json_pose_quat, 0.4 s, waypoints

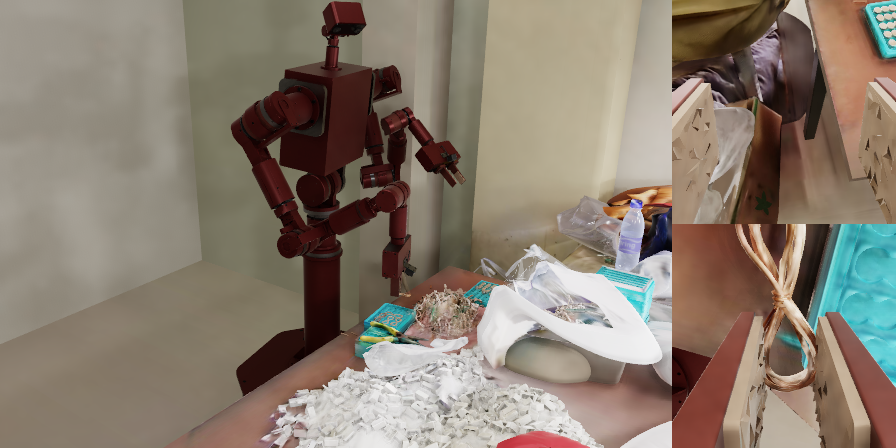R 404 -328 67, 0 0 -100, 12 -99 0, 12. L 421 137 260, 72 -26 -64, -34 -94 0, 37. Base. Head -34 57. Camera 1000 -1878 863, -42 84 -34, 89 45 0
{"right": {"position": [0.404, -0.328, 0.067], "rotation": [0.001, 0.998, 0.061, 0.000], "gripper": 0.012}, "left": {"position": [0.421, 0.137, 0.260], "rotation": [0.072, 0.892, -0.156, 0.417], "gripper": 0.037}, "base": [0.000, 0.000, 0.000], "head": [-0.594, 1.000]}

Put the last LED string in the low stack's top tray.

{"right": {"position": [0.411, -0.361, 0.088], "rotation": [0.000, 0.999, -0.033, 0.001], "gripper": 0.000}, "left": {"position": [0.422, 0.137, 0.260], "gripper": 0.036}, "head": [-0.593, 1.000]}
